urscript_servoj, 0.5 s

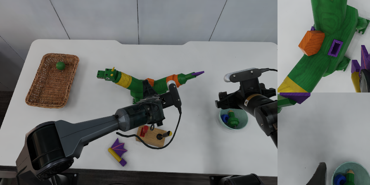R joints 10 57 -47 -17 44 4, 283 -305 276, 63 -6 -77, 16 -97 21, 81. L joints -62 110 -83 33 53 -6, 293 -36 186, 52 -6 -85, -82 -32 -47, 4. Camera -3 -1 855, 44 3 -90, 1 -100 -3
servoj([0.1691, 1.0015, -0.8219, -0.3016, 0.7763, 0.0737]) # right
rq_move(46) # right
servoj([-1.0764, 1.9172, -1.4409, 0.5797, 0.9260, -0.1120]) # left
rq_move(246) # left

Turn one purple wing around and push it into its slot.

servoj([-1.1203, 1.9878, -1.3979, 0.8306, 0.8859, 0.0600]) # left
rq_move(255) # left
